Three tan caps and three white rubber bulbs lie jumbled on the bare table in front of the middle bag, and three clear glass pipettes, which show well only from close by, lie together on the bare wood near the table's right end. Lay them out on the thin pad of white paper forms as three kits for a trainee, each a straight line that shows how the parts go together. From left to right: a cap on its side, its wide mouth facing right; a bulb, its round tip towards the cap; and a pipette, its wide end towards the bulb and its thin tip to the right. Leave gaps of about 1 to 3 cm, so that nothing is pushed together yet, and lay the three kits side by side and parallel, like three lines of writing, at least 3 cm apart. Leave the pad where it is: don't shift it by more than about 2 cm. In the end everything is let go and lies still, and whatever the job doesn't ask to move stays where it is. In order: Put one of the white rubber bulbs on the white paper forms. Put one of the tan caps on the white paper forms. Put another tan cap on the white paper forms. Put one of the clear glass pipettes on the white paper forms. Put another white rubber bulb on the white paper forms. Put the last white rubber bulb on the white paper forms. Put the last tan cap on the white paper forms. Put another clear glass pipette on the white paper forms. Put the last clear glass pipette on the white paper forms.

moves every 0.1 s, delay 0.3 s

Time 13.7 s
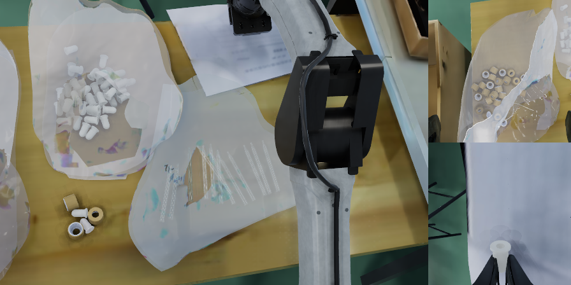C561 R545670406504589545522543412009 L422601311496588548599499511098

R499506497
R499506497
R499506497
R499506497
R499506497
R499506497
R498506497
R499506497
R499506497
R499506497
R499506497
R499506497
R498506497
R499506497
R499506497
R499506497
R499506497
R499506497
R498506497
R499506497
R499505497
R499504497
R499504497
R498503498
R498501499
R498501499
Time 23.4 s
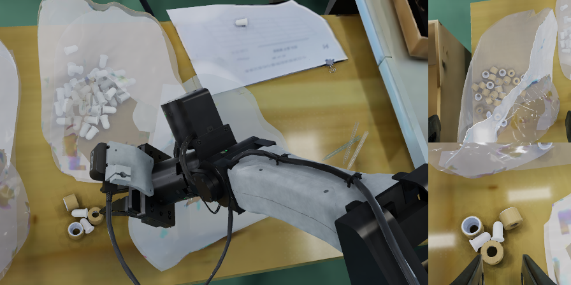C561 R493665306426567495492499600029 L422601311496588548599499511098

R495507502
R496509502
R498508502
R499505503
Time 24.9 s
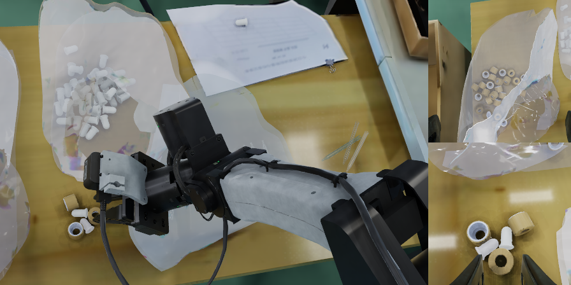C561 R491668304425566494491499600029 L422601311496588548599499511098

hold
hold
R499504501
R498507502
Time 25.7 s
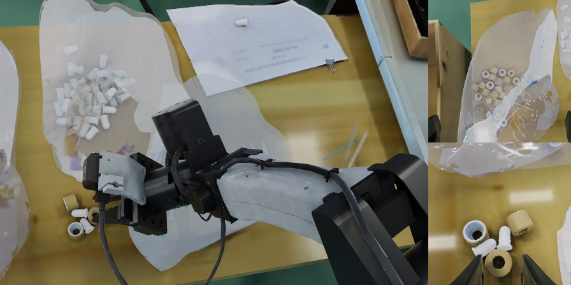C561 R490670304425566494492499600029 L422601311496588548599499511098

R497507503
R498506502
R499503502
R500501502
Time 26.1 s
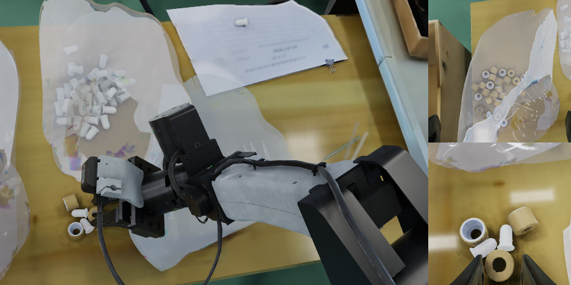C561 R490672304425566494491500600029 L422601311496588548599499511098

R500501502
hold
hold
hold
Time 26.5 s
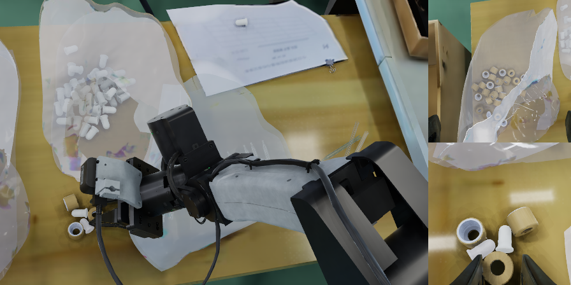C561 R489673304425566494491499600029 L422601311496588548599499511098

hold
hold
hold
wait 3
R500500500501500500485
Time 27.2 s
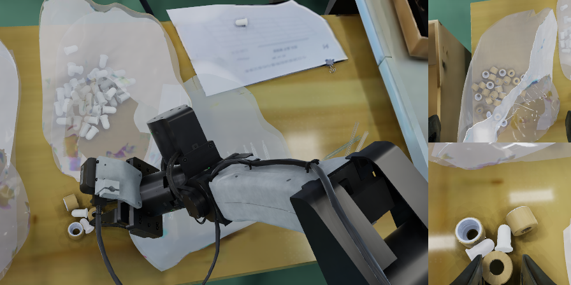C561 R489673304425566494492499600029 L422601311496588548599499511098

R500500500500500500485
R500500500500500500492
R500500500500500500495
R500500500500500500495
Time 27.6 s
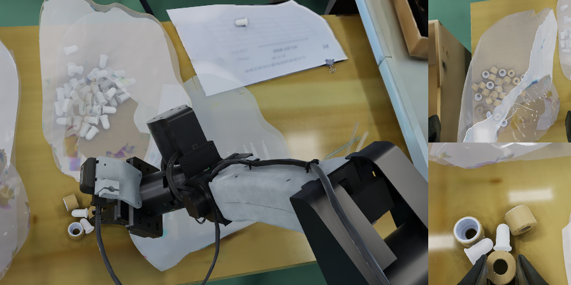C561 R489673305425566495492499600021 L422601311496588548599499511098

R500500500500500500495
R502483503501500502505
R505467507502500503500
R512454508503500502500
R516444510504499502500
R529450513505498495500
R540462513504497487500
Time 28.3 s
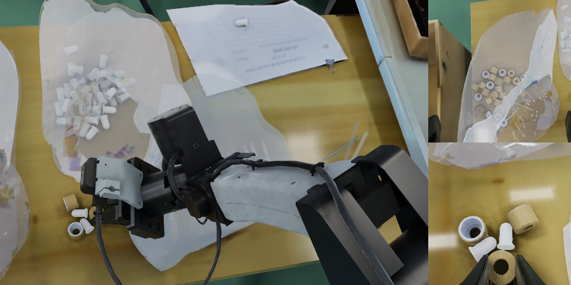C561 R490671305426567495492499600020 L422601311496588548599499511098

R552480514502496478500
R561493514502495471500
R569499521502494466500
R574504528502492462500
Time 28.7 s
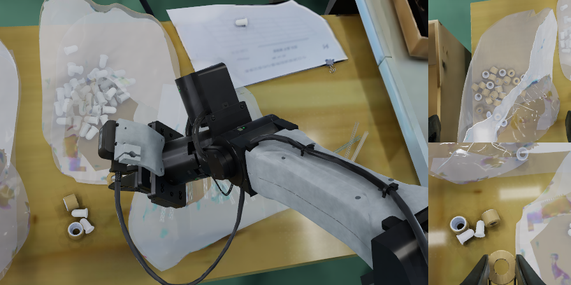C561 R497656313429570502494492599020 L422601311496588548599499511098

R575506541503491457500
R575505549504490455500
R572505557503489453500
R570505562502489452500
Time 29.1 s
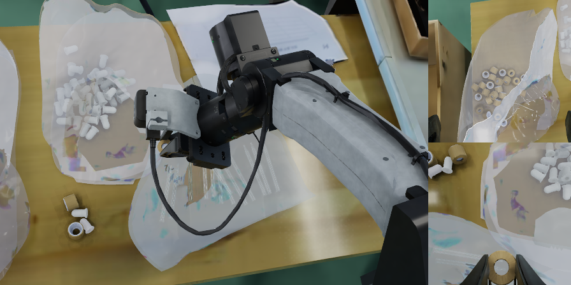C561 R515654326453588507490487599020 L422601311496588548599499511098

R567506561501490453500
R563505556500491455500
R556505546498493461500
R549504539497494466500
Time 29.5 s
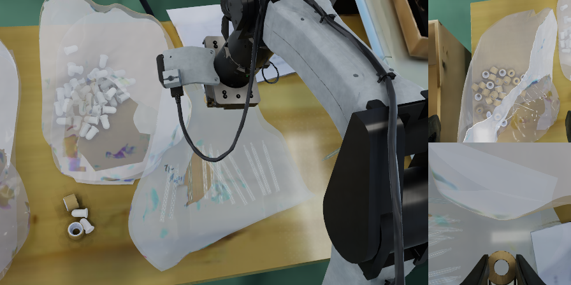C561 R531656351492599514477484596020 L422601311496588548599499511098

R540507528496496475500
R532510519495497482500
R517513508495497489500
R505516503496497493500
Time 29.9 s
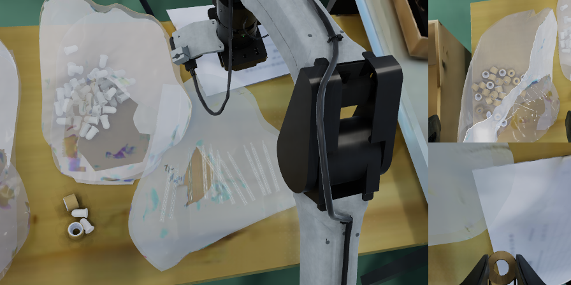C561 R541661371524595520468489594020 L422601311496588548599499511098

R502511497496498495500
R503506497497498496500
R503502496497498496500
R504500496498499497500
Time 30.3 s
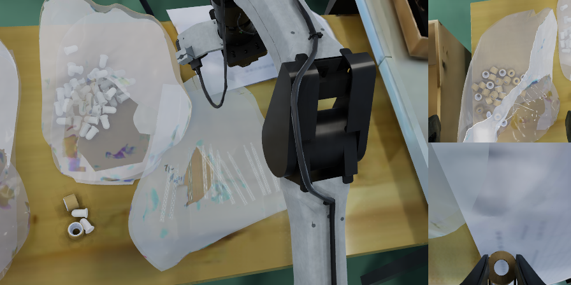C561 R545666376533593519466493594020 L422601311496588548599499511098

R505500496497499497500
R505500496497499497500
R505500496497499497500
R505500496497499497500
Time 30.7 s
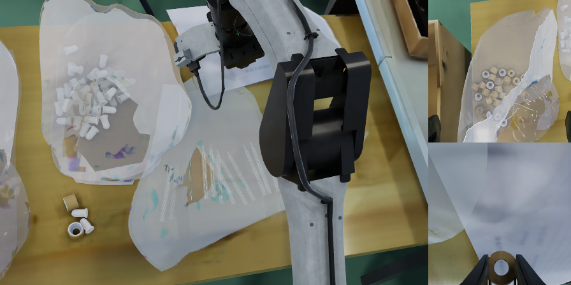C561 R544667376534592519466493594020 L422601311496588548599499511098

R505499496497499497500
R505499496497499497500
R505499496497499497500
R505499496497499497500
R505498496497499497500
R504499496498499498500
R503499496
R503499496
R503499496
R503499496
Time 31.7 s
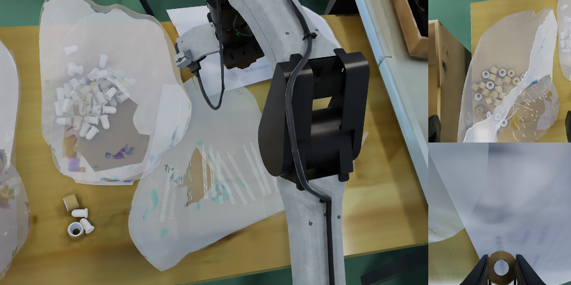C561 R545667376535592518466494594020 L422601311496588548599499511098

R503499496
R503499496
R502499497
R502497498
R501496499
R501496499
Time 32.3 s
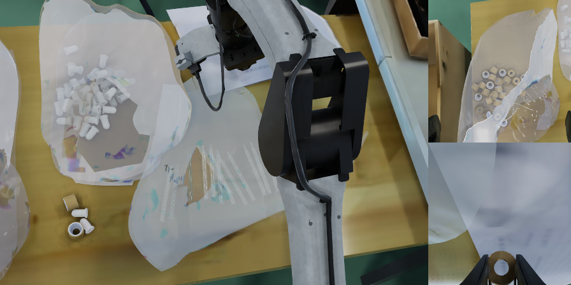C561 R545668375535592517465496594020 L422601311496588548599499511098

R501496500
R501496499
R501496499
R507498497498502499500
R512498497496503499500
R513498497496504499500
R510501499498503500500
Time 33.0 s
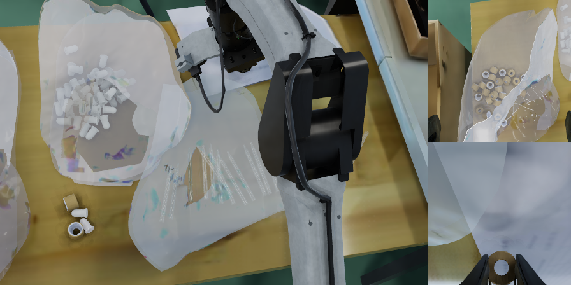C561 R546669375536592516465497594020 L422601311496588548599499511098

R509505499500502500500
R504508498
R500507498499501500500
R497501502
